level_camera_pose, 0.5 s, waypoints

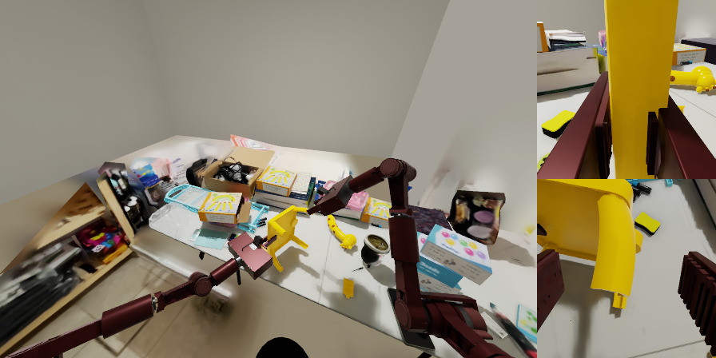R 180 446 556, -52 77 38, 59 0 81, 57. L 21 576 522, 74 0 68, 68 -1 -74, 11. Base. Camera 705, 0 50 87, 100 -1 0
R545612389448577538559500581057 L505644381574500568568499426011 B500500500

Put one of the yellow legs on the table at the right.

R538619391448577538559501581054 L505643381574500567567499426000
